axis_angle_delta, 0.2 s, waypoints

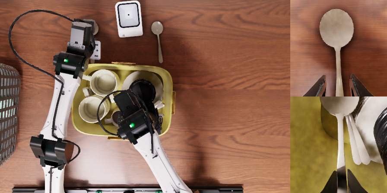R 326 -92 130, -4 -26 -97, 96 26 -11, 12. L 584 136 46, 34 -3 -94, -7 -100 0, 26. Camera 458 -52 1018, -7 -1 -100, 1 -100 1

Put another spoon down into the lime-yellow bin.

right position: -0.4 -0.2 -0.5; rotation: -0.05 1.00 -0.07 1.0; gripper: 0.0
left position: 0.0 0.0 0.0; gripper: 2.7
